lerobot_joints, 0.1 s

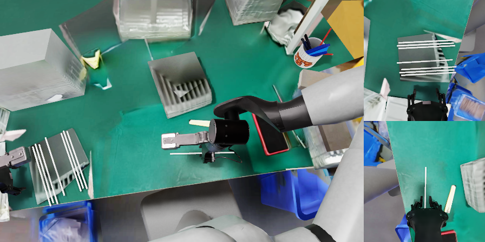R joints 93 50 -126 -127 83 48 -13, 260 -126 46, 7 20 -98, 94 -33 0, 22. L joints -68 75 89 -79 -7 7 -68, 384 463 51, 2 -9 -100, -100 -7 -1, 70. Camera 142 -52 860, 28 -5 -96, -34 -94 -5
{"right_j1.pos": 92.5, "right_j2.pos": 50.5, "right_j3.pos": -126.0, "right_j4.pos": -126.6, "right_j5.pos": 83.4, "right_j6.pos": 48.4, "right_j7.pos": -12.8, "right_grip.pos": 31, "left_j1.pos": -68.2, "left_j2.pos": 75.2, "left_j3.pos": 88.9, "left_j4.pos": -78.7, "left_j5.pos": -6.6, "left_j6.pos": 6.6, "left_j7.pos": -67.8, "left_grip.pos": 99}

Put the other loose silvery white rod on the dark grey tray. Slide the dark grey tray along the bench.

{"right_j1.pos": 92.5, "right_j2.pos": 50.5, "right_j3.pos": -126.0, "right_j4.pos": -126.6, "right_j5.pos": 83.4, "right_j6.pos": 48.4, "right_j7.pos": -12.8, "right_grip.pos": 29, "left_j1.pos": -68.1, "left_j2.pos": 74.6, "left_j3.pos": 89.3, "left_j4.pos": -77.4, "left_j5.pos": -5.9, "left_j6.pos": 4.1, "left_j7.pos": -68.1, "left_grip.pos": 100}
